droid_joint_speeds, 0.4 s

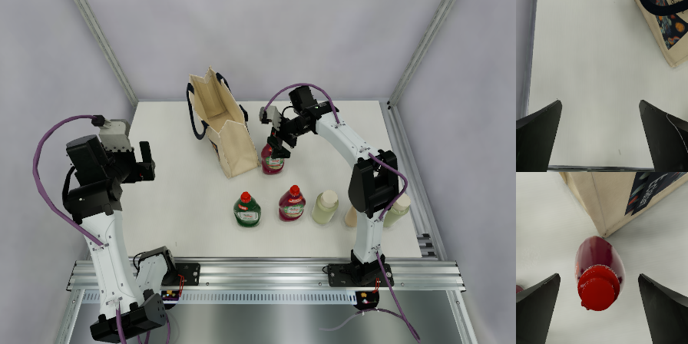R joints 24 114 103 -49 -36 -46, 395 -40 156, 12 70 -70, 98 -18 -1, 85. L joints 20 49 71 -56 16 11, 233 348 296, 84 2 -54, 2 -100 0, 85. Camera -179 4 938, 52 2 -86, 1 -100 -1

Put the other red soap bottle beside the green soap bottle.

[0.04, 0.04, -0.05, 0.11, 0.04, 0.04, 0.47, 0.00, 0.00, 0.00, 0.00, 0.00, 0.00, 0.00]
